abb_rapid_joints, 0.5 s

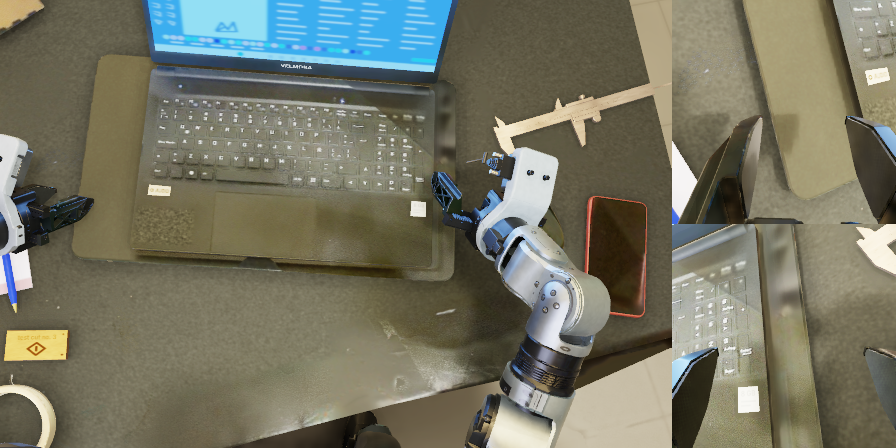R joints -49 -22 -26 9 43 79 -7, 387 -201 72, 69 19 -70, -13 -91 -39, 81. L joints -66 70 -53 40 -73 45 -38, 361 254 66, 50 -44 -74, -29 -89 34, 48. Camera 150 3 857, 24 -6 -97, 2 -100 7
T_ROB_R: MoveAbsJ [-48.7,-22.1,-25.9,9.1,42.7,78.8,-7.3], vmax, fine, tool0;
T_ROB_R: g_MoveTo 80.8;
T_ROB_L: MoveAbsJ [-66.2,69.7,-53.0,39.7,-73.1,44.6,-37.8], vmax, fine, tool0;
T_ROB_L: g_MoveTo 47.8;

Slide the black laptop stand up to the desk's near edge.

T_ROB_R: MoveAbsJ [-49.9,-15.5,-30.3,6.6,43.2,79.2,-13.9], vmax, fine, tool0;
T_ROB_R: g_MoveTo 81.7;
T_ROB_L: MoveAbsJ [-65.1,66.5,-47.5,41.6,-78.5,45.2,-28.5], vmax, fine, tool0;
T_ROB_L: g_MoveTo 48.1;
